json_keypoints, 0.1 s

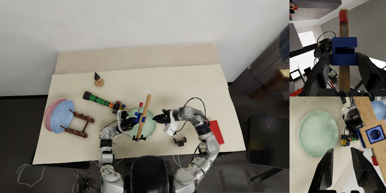R 294 -53 190, 8 78 -62, 21 60 77, 28. L 300 45 194, 19 -74 65, -19 62 76, 41. Camera 29 24 1023, 43 -3 -90, -3 -100 1
{"right": {"points": [284.4, -146.9, 265.2, 288.6, -67.8, 171.9, 298.5, -39.0, 209.1]}, "left": {"points": [277.7, 133.0, 115.6, 294.4, 63.4, 216.6, 305.9, 25.8, 170.6]}}

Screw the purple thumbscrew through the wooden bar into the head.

{"right": {"points": [274.4, -163.8, 234.9, 283.1, -81.3, 144.9, 305.6, -58.8, 180.4]}, "left": {"points": [277.8, 133.0, 115.5, 298.2, 50.9, 201.2, 302.0, 38.4, 186.1]}}
